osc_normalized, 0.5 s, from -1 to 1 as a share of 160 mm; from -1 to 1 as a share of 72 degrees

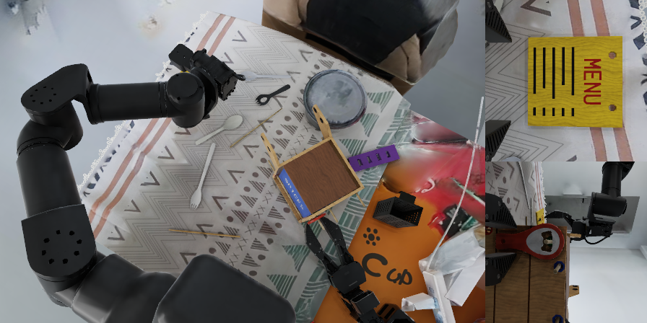R 297 -118 76, 52 85 -1, 85 -52 2, 33. L 469 272 36, 0 0 -100, 98 -18 0, 95. Camera 164 18 1035, 19 11 -98, 49 -87 0

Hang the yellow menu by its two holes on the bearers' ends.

[-0.167, -0.268, 0.005, -0.001, -0.001, 0.000, 0.36, 0.000, 0.000, 0.000, 0.000, 0.000, 0.000, -0.79]
